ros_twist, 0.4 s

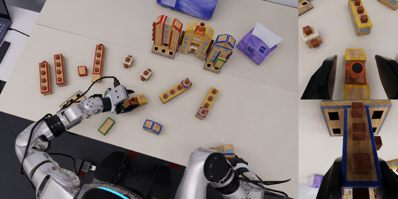R 278 -236 86, 44 27 -86, -44 90 6, 31. L 331 129 68, 63 -60 -50, -69 -72 0, 49. Camera 137 -22 857, 26 12 -96, 43 -90 0

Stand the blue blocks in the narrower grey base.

right_twist: {linear: {x: 0.001, y: 0.009, z: 0.002}, angular: {x: -0.17, y: -0.06, z: 0.02}}
right_gripper: {position: 0.000}
left_twist: {linear: {x: 0.000, y: 0.000, z: 0.000}, angular: {x: 0.00, y: 0.00, z: 0.00}}
left_gripper: {position: 0.049}
